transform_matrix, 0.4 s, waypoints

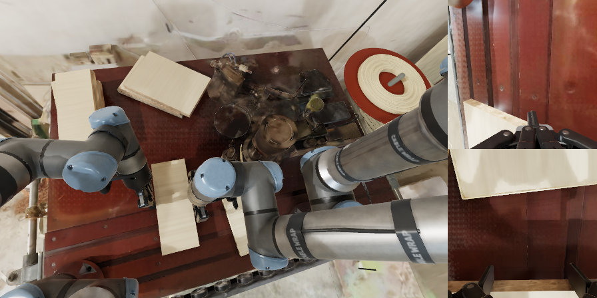R 172 -3 32, 1 16 -99, -100 1 0, 88. L 177 128 50, -58 -7 -81, 82 0 -58, 0. Camera 88 0 747, 31 -18 -93, -23 -97 11
right matrix: -0.012 -1.000 0.006 0.172 -0.988 0.012 0.157 -0.003 -0.157 -0.004 -0.988 0.032; gripper: 0.088
left matrix: -0.043 0.816 -0.576 0.177 0.997 0.001 -0.072 0.128 -0.058 -0.578 -0.814 0.050; gripper: 0.000

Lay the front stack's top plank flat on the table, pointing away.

right matrix: -0.010 -1.000 0.008 0.145 -0.984 0.012 0.177 -0.015 -0.177 -0.006 -0.984 0.023
left matrix: -0.048 0.818 -0.573 0.151 0.996 -0.001 -0.085 0.106 -0.070 -0.575 -0.815 0.038
